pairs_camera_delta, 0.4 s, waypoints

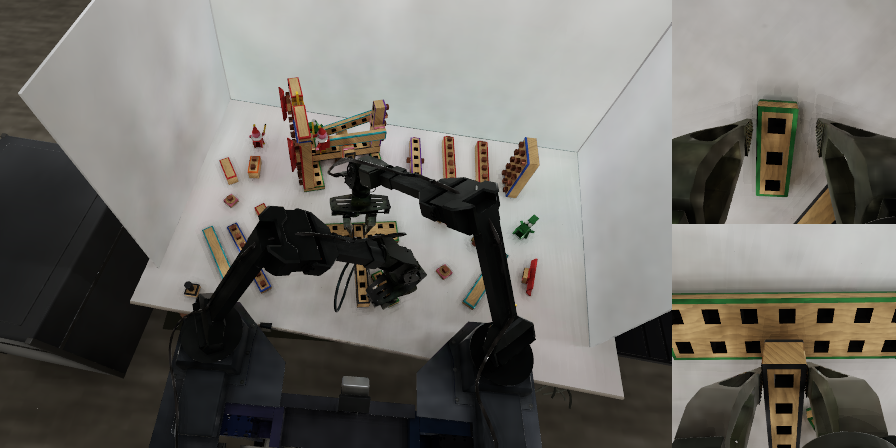R 60 19 1077, 0 69 72, 100 -3 3, 31. L 138 186 1009, -2 50 86, -86 43 -27, 47. Camera 996, 1 -50 -87

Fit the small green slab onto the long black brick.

R: grip=-31 | L: position x=+1 y=+4 z=+10 rotation rx=+0.6 ry=+0.4 rz=+0.5 grip=+1
